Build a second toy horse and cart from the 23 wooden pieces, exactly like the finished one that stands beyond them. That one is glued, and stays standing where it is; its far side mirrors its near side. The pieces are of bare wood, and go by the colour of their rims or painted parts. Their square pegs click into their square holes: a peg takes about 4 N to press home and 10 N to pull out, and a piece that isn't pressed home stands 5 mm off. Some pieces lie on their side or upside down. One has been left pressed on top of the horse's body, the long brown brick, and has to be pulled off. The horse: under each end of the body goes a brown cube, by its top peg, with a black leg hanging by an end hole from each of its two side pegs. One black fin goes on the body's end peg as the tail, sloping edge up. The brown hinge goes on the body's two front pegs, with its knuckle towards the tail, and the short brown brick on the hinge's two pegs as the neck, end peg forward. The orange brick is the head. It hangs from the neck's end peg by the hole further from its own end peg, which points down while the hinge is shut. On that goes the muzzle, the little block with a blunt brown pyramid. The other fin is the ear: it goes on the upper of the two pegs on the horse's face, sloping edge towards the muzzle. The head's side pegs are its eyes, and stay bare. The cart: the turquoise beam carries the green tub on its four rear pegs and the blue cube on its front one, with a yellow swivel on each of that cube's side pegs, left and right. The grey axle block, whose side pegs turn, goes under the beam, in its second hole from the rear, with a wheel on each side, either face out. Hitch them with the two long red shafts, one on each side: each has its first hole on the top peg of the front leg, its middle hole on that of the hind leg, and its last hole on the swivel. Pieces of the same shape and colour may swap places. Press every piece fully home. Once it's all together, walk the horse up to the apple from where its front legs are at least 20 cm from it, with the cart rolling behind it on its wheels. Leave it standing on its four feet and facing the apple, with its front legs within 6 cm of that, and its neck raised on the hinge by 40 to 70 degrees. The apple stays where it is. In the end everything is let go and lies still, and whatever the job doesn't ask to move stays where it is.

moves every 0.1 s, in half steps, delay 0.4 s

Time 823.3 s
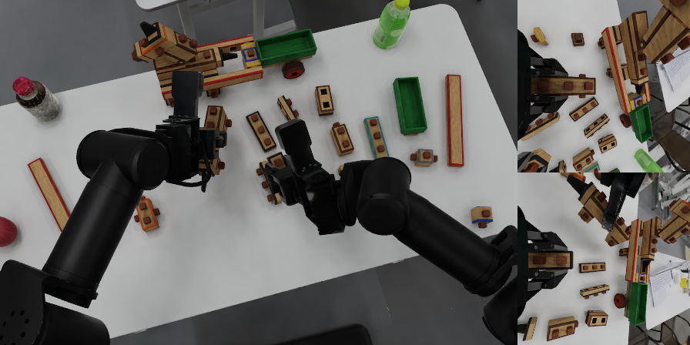C574 R509733320466577554589507546031e600687251 L478733336523587543597482485031e440660241

R450458468525482515490 L496450491496528483490
R450458468527484515490 L494450490496528484490
R452460469527484515490 L496450491496530484490
R451462467525482517490 L498448491496530483490
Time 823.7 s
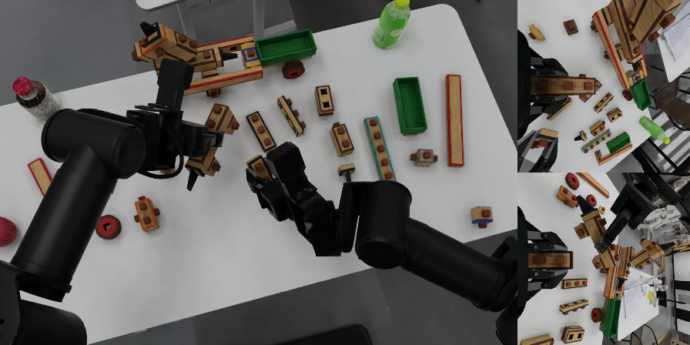C574 R499723315451560563582507557031e603688247 L480723332544584532587467464032e436652243

R459470475519486513490 L500464494499520489490
R468482481514490510490 L496480499501510496490
R474486489511492507490 L501486498499508496490
R477490492509494504490 L500488500499506496490
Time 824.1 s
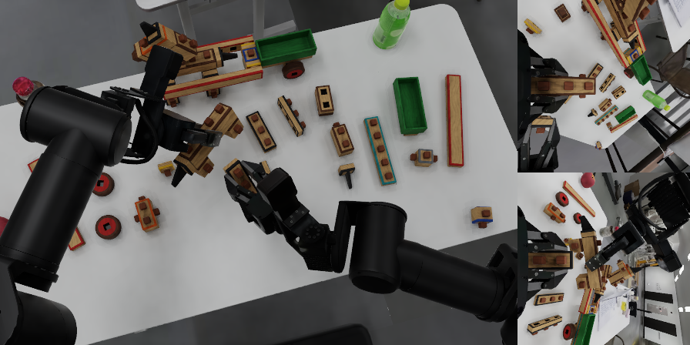C574 R489713310437540567574503568031e605689245 L480714329562577516572454448031e436645245

R486494496505496503490e492508492 L501490502
R490502499e490508491 L501494502
R490510506 L501496502
R488510507 L501496502
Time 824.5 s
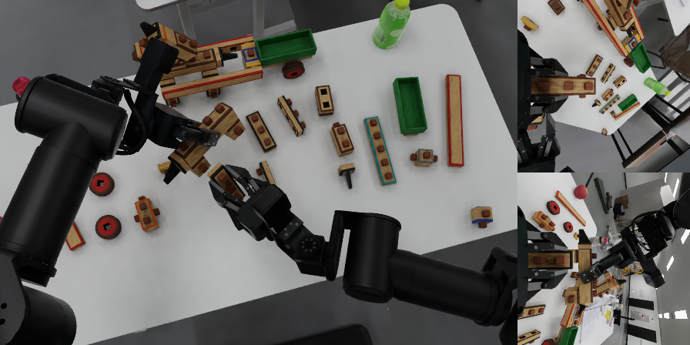C574 R483709308430528566569500573031e604690245 L480710327566574510565450443032e437642246

R488508507 L501496502
R488506507 L501496502
R490506506
R493502502
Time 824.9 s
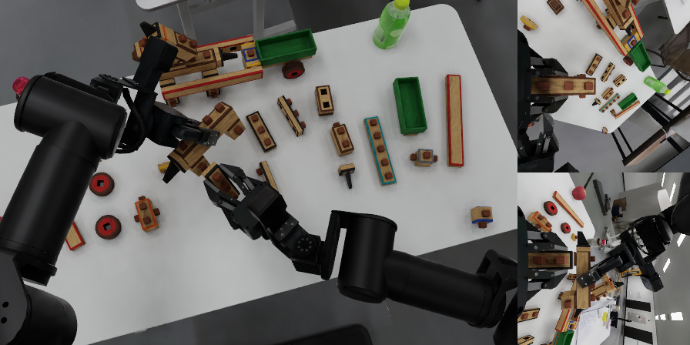C574 R481709308429527565568499574031e602691244 L479709328567574509564449442032e437641247

hold
hold
hold
hold
